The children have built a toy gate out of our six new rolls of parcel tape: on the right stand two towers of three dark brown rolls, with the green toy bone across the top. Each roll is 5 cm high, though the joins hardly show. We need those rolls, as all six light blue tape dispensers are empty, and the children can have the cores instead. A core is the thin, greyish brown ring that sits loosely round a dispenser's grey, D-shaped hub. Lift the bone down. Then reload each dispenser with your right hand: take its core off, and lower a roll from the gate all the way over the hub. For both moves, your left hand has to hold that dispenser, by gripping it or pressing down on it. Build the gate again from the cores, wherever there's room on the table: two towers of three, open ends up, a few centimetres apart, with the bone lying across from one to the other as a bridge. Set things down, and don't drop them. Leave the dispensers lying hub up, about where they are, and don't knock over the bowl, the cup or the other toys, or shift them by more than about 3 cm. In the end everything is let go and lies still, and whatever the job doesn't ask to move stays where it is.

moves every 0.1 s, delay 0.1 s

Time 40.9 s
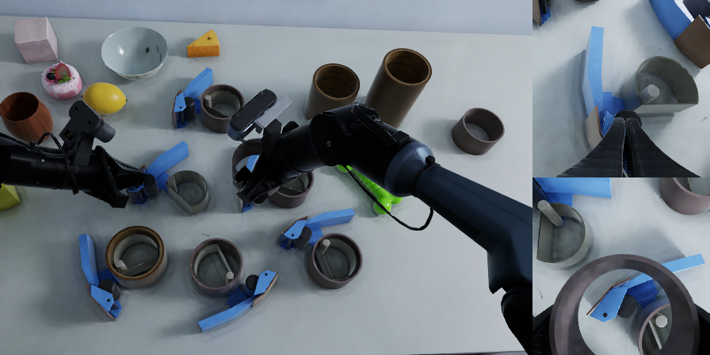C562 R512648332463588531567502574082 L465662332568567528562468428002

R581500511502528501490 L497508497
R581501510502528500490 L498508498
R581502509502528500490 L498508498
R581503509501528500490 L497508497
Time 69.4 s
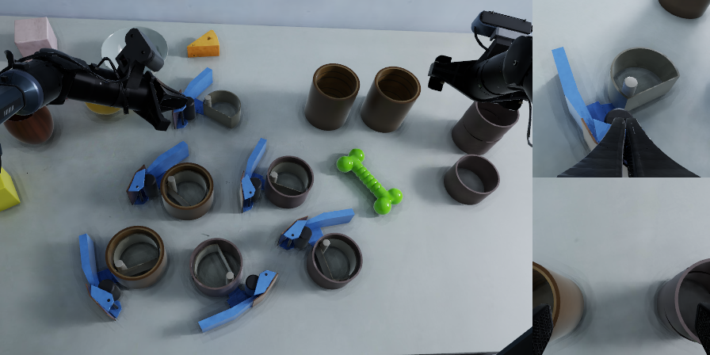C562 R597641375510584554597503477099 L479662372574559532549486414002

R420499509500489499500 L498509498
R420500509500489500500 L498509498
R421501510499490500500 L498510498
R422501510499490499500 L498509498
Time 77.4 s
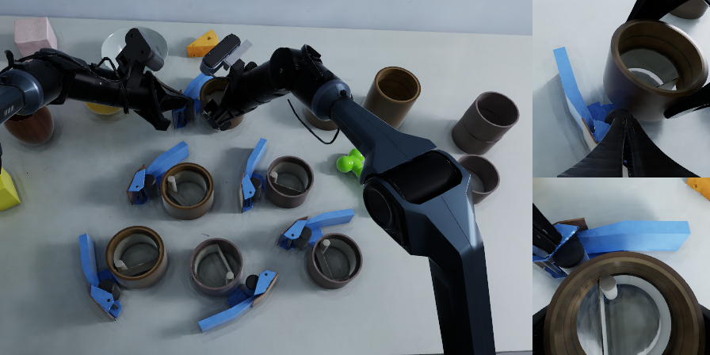C562 R492664375450580534559502581087 L479662372574559532549486414002

R500515502 L498509498
R500510501 L498509498
R501507502 L498509498
R501506502 L498510498
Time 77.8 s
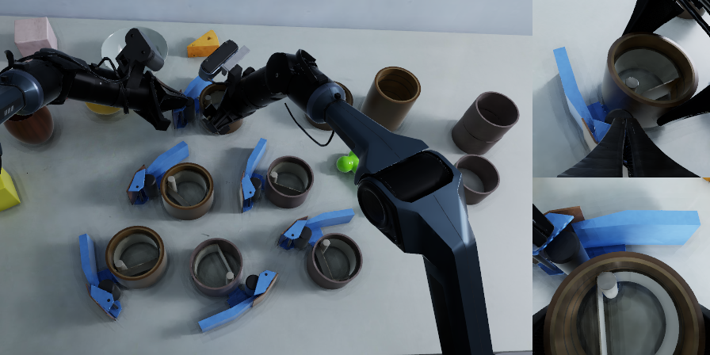C562 R492667375451581533559502581087 L479662372574559532549486414002

R501506502 L498509498
R501506502 L498509498
R501506501 L498509498
R501504502 L498509498
R500502501 L498510498
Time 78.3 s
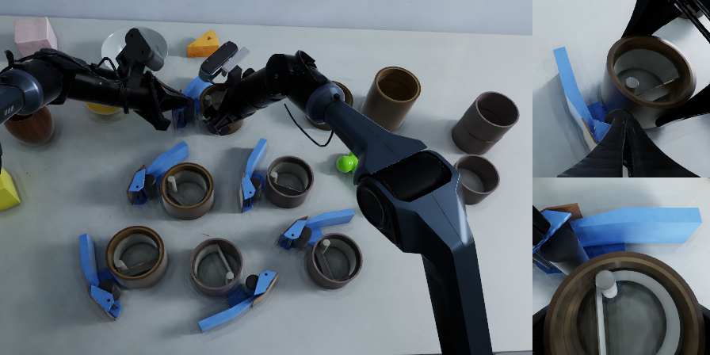C562 R492668375452581533559502580087 L479662372574559532549486414002

R500502501 L498510498
R500502500 L498510498
L498509498
R500502500 L498509498
L498510498
R500502500500500499514 L498509498
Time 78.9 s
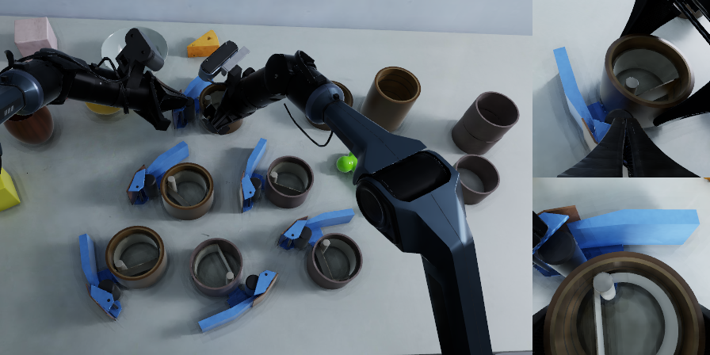C562 R492668376452581534560502580087 L479662372574559532549486414002

R500501499500500499513 L498509498
R500501499499500500509 L498510498
L498510498
L498509498
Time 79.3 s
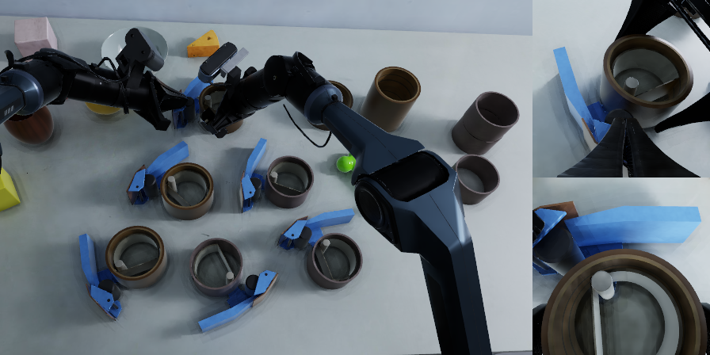C562 R492669376453581534560501580099 L479662372574559532549486414002

L498509498
R501487499 L498499498
R501475498 L498488498
R502461496 L499474495
R505449494 L500460494
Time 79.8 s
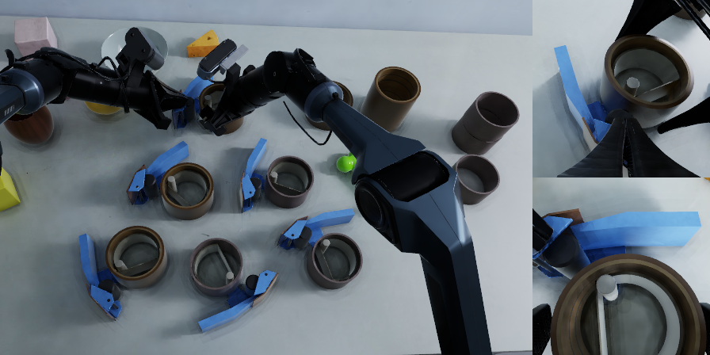C562 R491666375452581533560503580099 L478662372573561532550484415002

R519457478500500498500 L513461477495502502500
R531470463 L527464463492504501500
R543487450499501496500 L538474449489505501500
R548496447499502496500 L541484441486505500500
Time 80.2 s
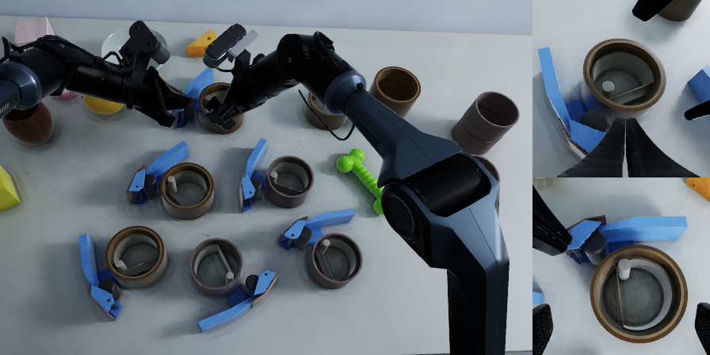C562 R497653367453583532560503580099 L482656366571565527551479417002

R549498447499503497500 L541488440485504500500
R548497447499502498500 L539488441485503499500
R547497448500502498500 L538487445486502499500
R546498448500502498500 L536487447487501498500
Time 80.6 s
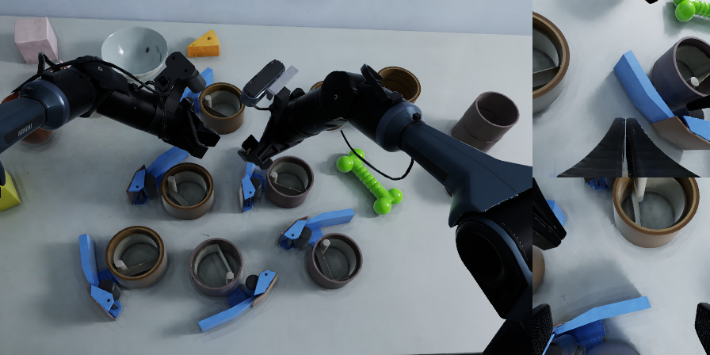C562 R513652349457585530561503579099 L496657346571570511549464421002

R537499458500502498500 L529486458490501498500
R529499468 L522486469493500498500
R517499483 L513484485497499497500
R509499493 L506483495500499497500
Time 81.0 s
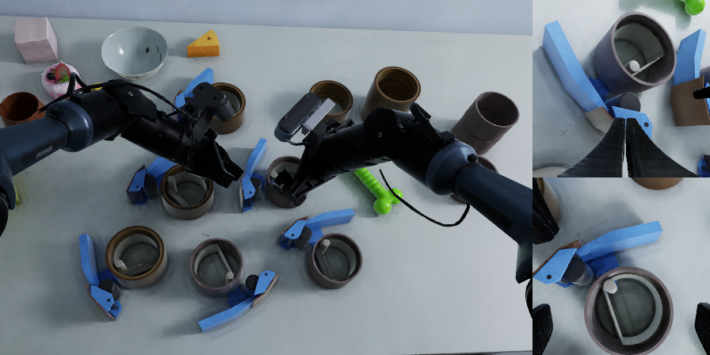C562 R524652335459586530563502578099 L505658332570571501548453426002

R504499498 L503482500502500497500
R503499499 L502482501502500497500
R503499499 L502482501502500497500
R503500499 L502482501503500497500
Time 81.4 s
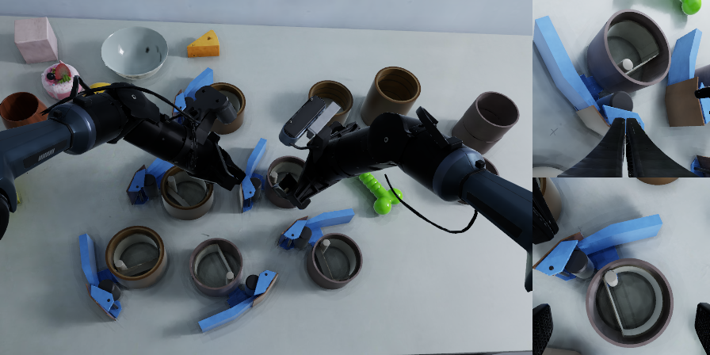C562 R525651334459586530563502578099 L505658331570571500548452427002

R502500499 L502485501502500497500
L501490501
L500496500
L500498500
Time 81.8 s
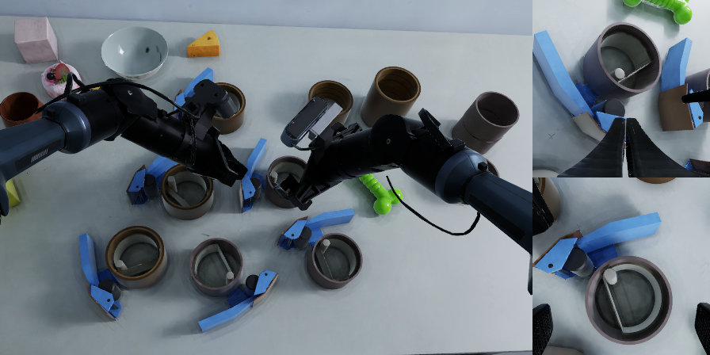C562 R526651334459586531563502578099 L506654332572569502548452426002

hold
hold
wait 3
R497510505 L505507500
R494520510 L510513501
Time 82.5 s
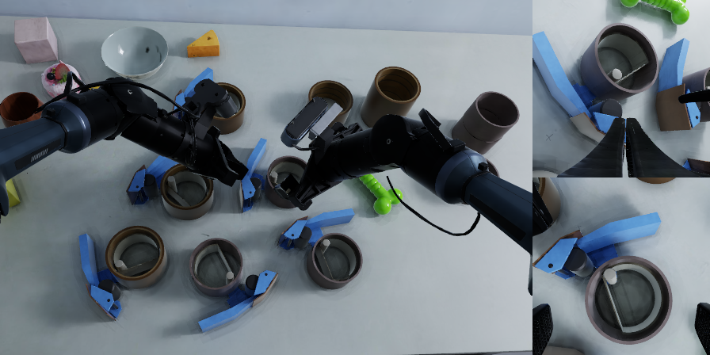C562 R525651334459586531563501578099 L506654331572569501547452426002

R493528511 L509517502
R493534509 L508522501
R495534505 L505524501
R496534502 L503525501
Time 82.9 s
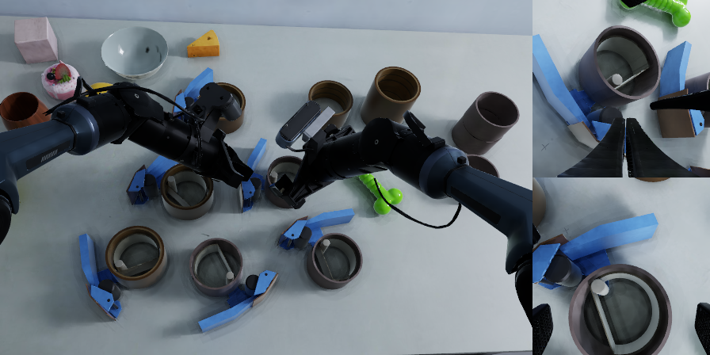C562 R524659338459585532564501577099 L509656332573568502547452426002

R497528500 L501527499
R498523499 L500528498
R498515499 L500522498
R498510498 L499516498
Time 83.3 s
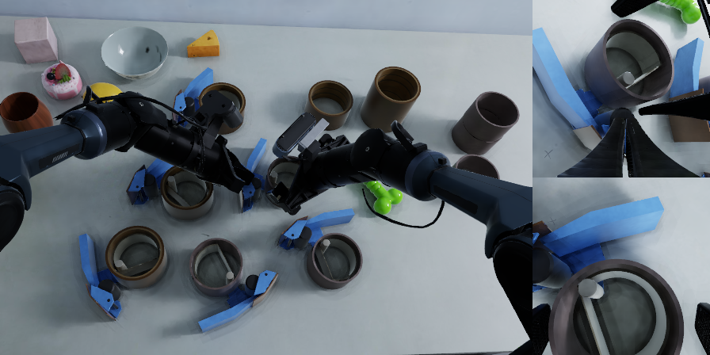C562 R524666338459585533564501577099 L509661333574568502547452426002

R498507498 L499512497
R498506498 L499512497
R498506497 L499512497
R498506497 L499512497
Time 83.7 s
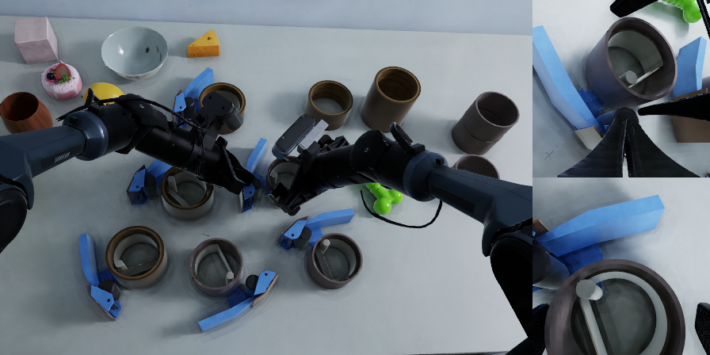C562 R524667339459585533564501577099 L509662333574567502546452426002

R498504498 L499511497
R499502498 L499510497
R499501499 L499510497
L499509497
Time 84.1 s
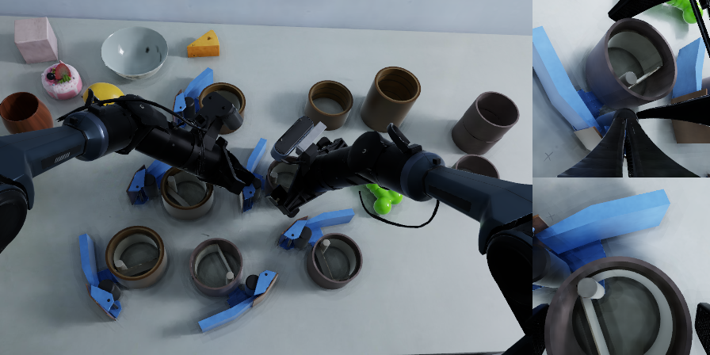C562 R524668338459586532563502577099 L510662333574567503546452426002

L499509497
L499509497
L499509497
R500500500499500500474 L499509497
R500500500499500500474 L499509497
R500500500500500500486 L499509497
R500499500500500500492 L499509497
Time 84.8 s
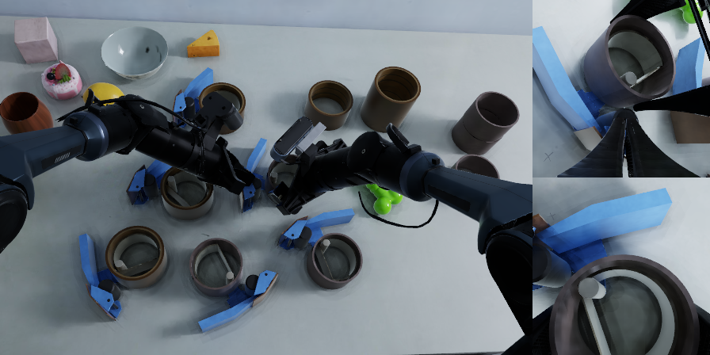C562 R523668338459586531563502577081 L510662333574567503546452426002

R500499500500500500492 L499509497
R500500500500500500492 L499509497
R500489500 L499509497
R500478500 L499509497
R500467500 L499509497
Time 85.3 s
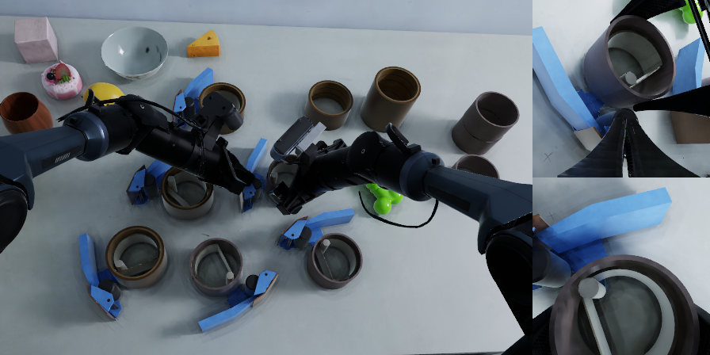C562 R524668338460586531564502577081 L510662333574567503546452426002

R500459501 L498509497
R501451501 L498509497
R501445501 L499509497
R518451502501507500490 L499509497
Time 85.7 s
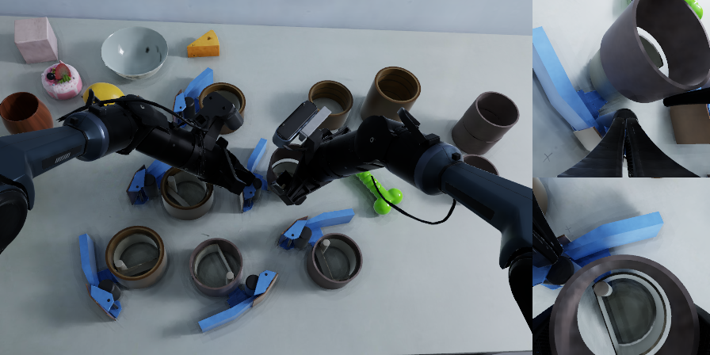C562 R523656337460587530563503577081 L510662333574567503546452426002

R536460502501514500490 L498509497
R556478503500522500490 L498509497
R569491505500528500490 L498509497
R575500503500530500490 L498509497
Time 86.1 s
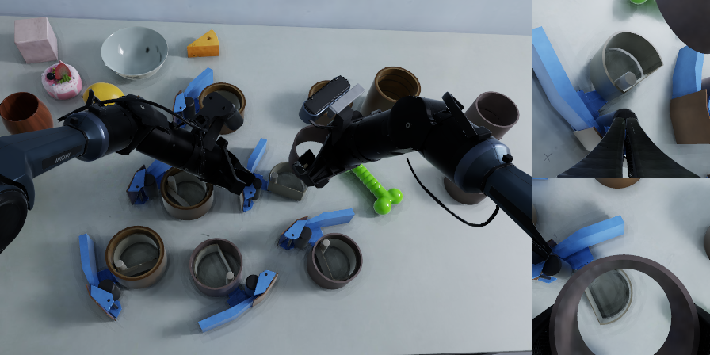C562 R535645339465587536574503567081 L510662333574567503546452425002

R577502504500531500490 L498509497
R577501505502532501490 L498509497
R577500506502532501490 L499509497
R577500506502532500490 L498509497
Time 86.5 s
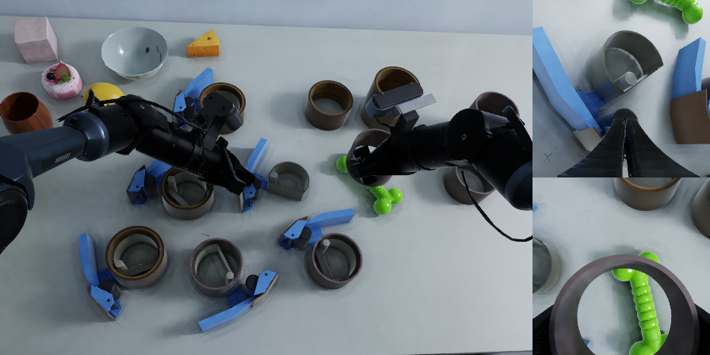C562 R560647340479588543593504537081 L510662333574567503546452425002

R577500506502531500490 L498509497
R578500505502531500490 L498509497
R578501504502531500490 L498509497
R576502504501531500490 L498509497
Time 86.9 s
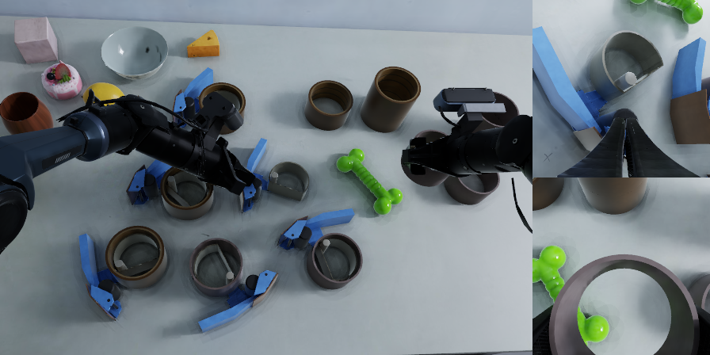C562 R585648342495588547600504503081 L510662333574567503546452425002

R575502506502530500490 L498509497
R562500507502524499490 L498509497
R550498506502519499490 L498509497
R529497505502511499490 L499509497
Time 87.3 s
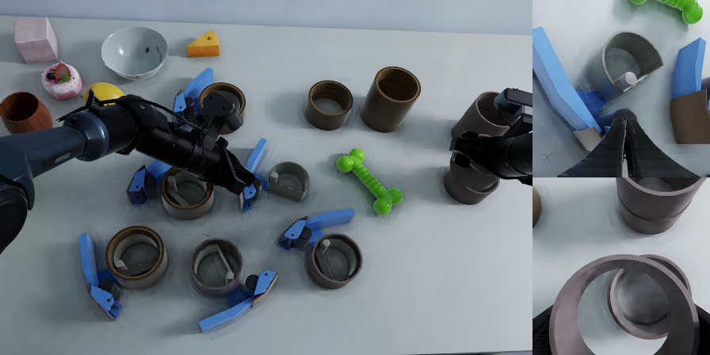C562 R607650342509589545596504472081 L510662333574567503546452425002

R515497504502506499490 L498509497
R507497503502502499490 L498509497
R505497503 L498509497
R504496504 L498509497
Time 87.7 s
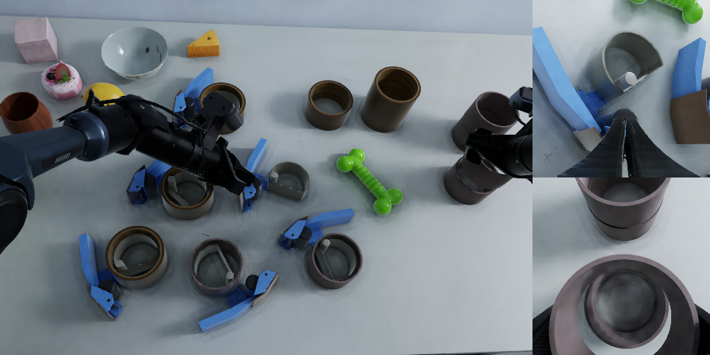C562 R612650343512589544594504466081 L510662333574567503546452425002

R504496504 L498509497
R504497503 L498509497
R503498502 L498509497
R502499501 L499509497
L499509497
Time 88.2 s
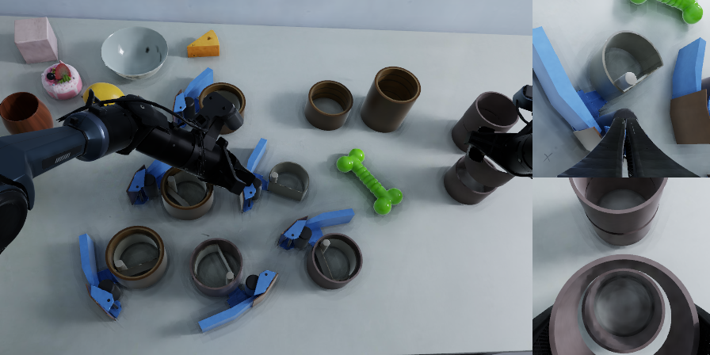C562 R613649344513588545594504465081 L510662333574567503546452425002

L498509497
L498509497
R498504502 L498509497
R497509503 L498509497
R497513502 L498509497
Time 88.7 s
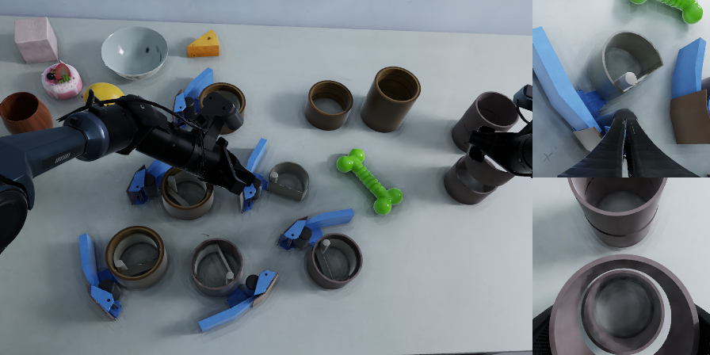C562 R613650344513588546594504465081 L510662333574567503546452425002

R497517500 L498509497
R496519498 L498509497
R496519498 L498509497
R496514498 L499509497
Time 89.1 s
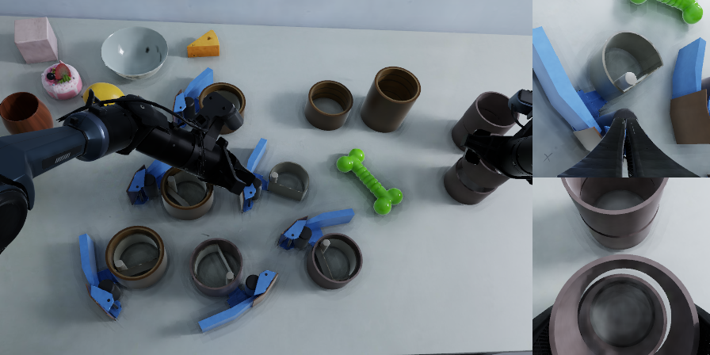C562 R614654345514588546594504465081 L510662333574567503546452425002

R496509498 L498509497
R496505498 L498509497
R495504498 L498509497
R495504497 L498509497
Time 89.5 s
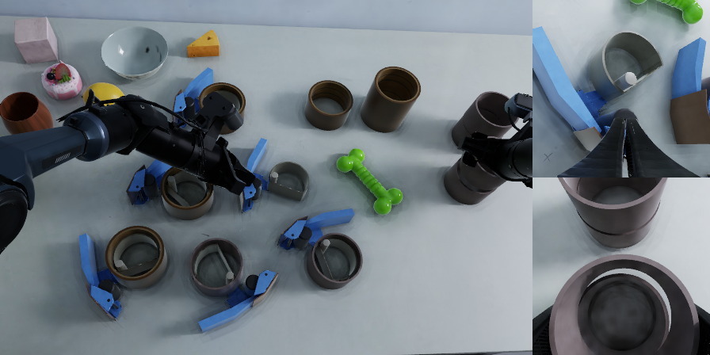C562 R614655345514588546593503465081 L510662333574567503546452425002

R496504498 L498509497
R498503498 L499509497
L498509497
L498509497
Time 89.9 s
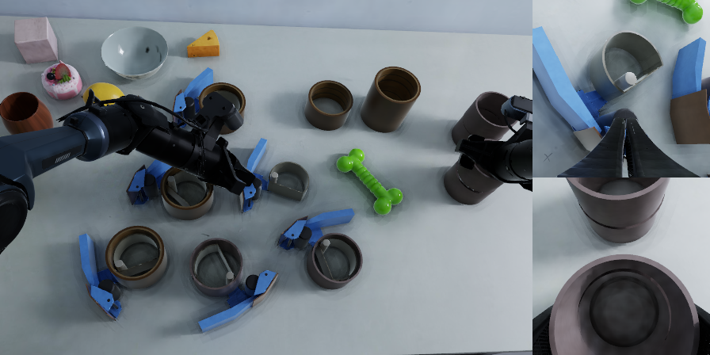C562 R613656344514588545594503465081 L510662333574567503546452425002

L498509497
R500500500500500500519 L498509497
R500500500500500500519 L498509497
R500500500500500500513 L498509497
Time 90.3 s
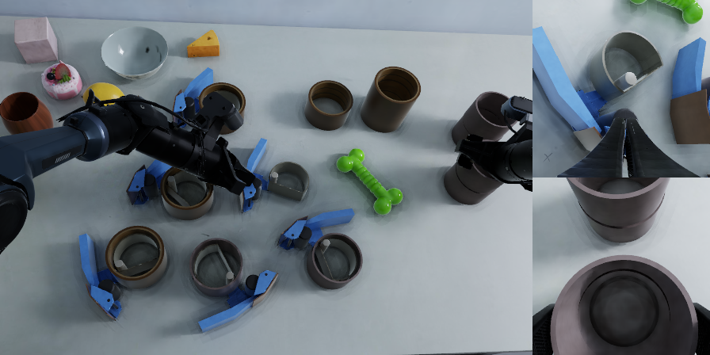C562 R613657344514588545594503465092 L510662333574567503546452425002

L498509497
L499509497
L498509497
R500488500 L498509497
R500476500 L498509497
R498461501 L498509497
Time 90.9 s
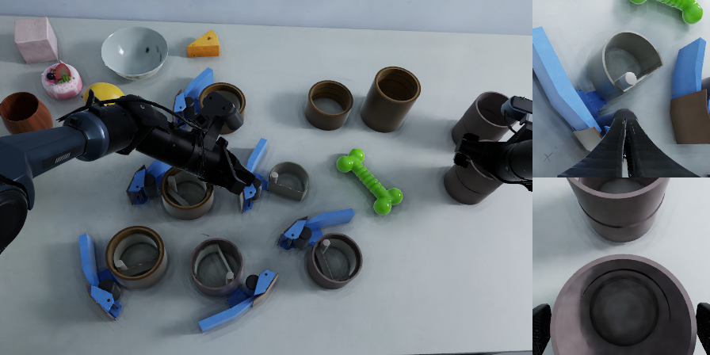C562 R613656344513588545594504465099 L510662333574567503546452425002

R498448503 L498509497
R483457516501495499500 L498509497
R470470529500491499500 L499509497
R457485540499487499500 L498509497
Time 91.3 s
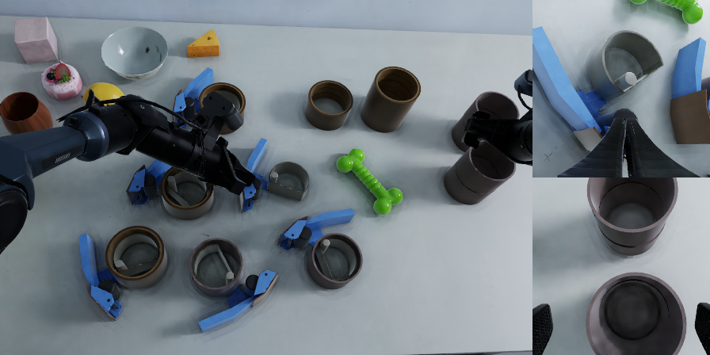C562 R609643348512588546595504468099 L510662333574567503546452425002

R452495546498486499500 L498509497
R450500547498486499500 L498509497
R450500548498486499500 L498509497
R452499547498486499500 L498509497
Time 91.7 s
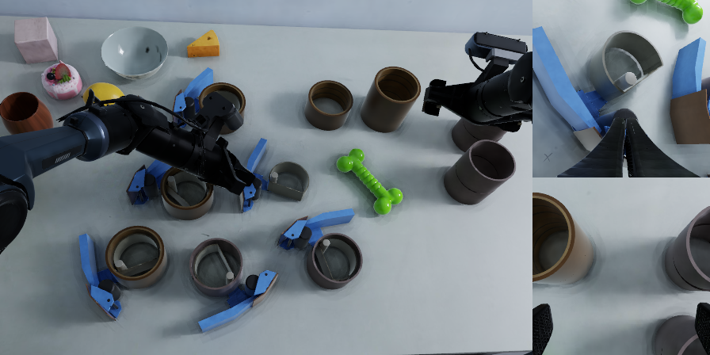C562 R592642363505588547599504484099 L510662333574567503546452425002

R454499546498486499500 L498509497
R464499536499489499500 L498509497
R472499526499491499500 L498509497
R485498513499495499500 L498509497
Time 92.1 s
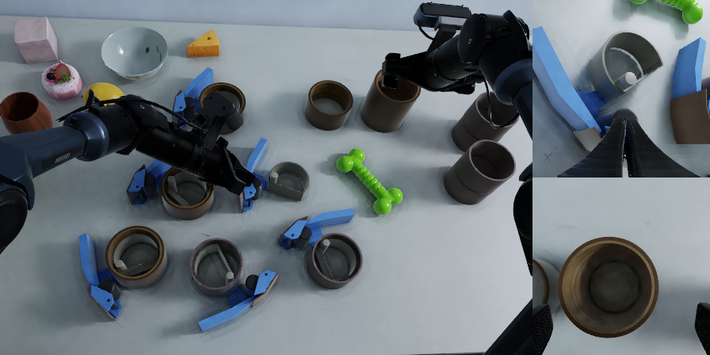C562 R578643378499589546600503497099 L510662333574567503546452425002

R494497505 L498509497
R499496501 L498509497
R501496500 L498509497
R500496500 L498509497
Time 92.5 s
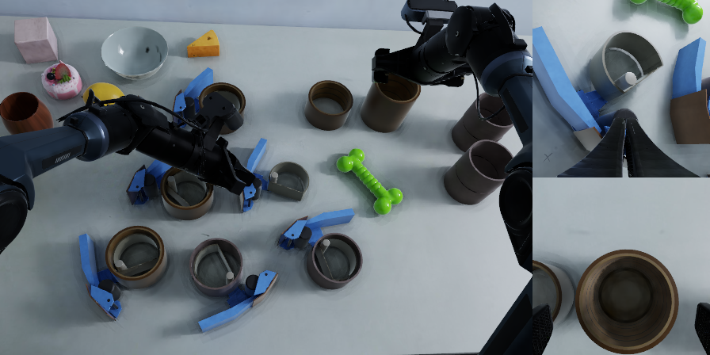C562 R575644380498589545600503500099 L510662333574567503546452425002

R500496500 L499509497
R500497500 L498509497
R500498500 L498509497
L498509497
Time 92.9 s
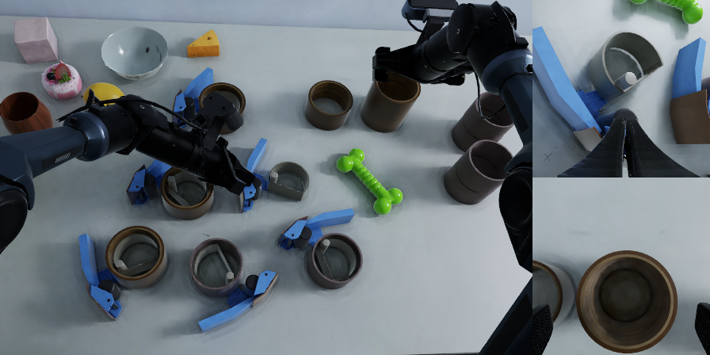C562 R575643380498589545600502500099 L510662333574567503546452425002

L498509497
L498509497
R501508505 L498509497
R502517510 L498509497
R502524511 L498509497
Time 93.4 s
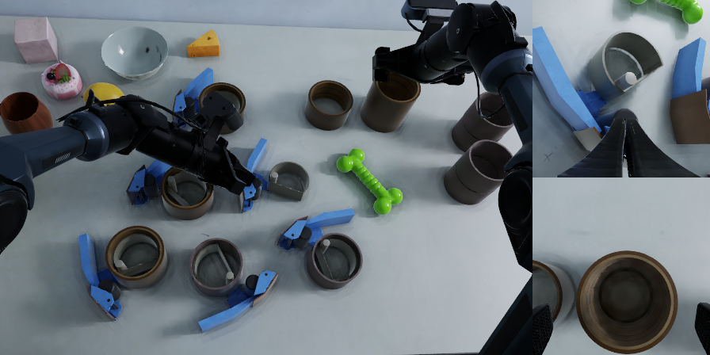C562 R575644381498589545600502501099 L510662333574567503546452425002

R503527510 L498509497
R502525507 L498509497
R502525503 L498509497
R501522501 L498509497
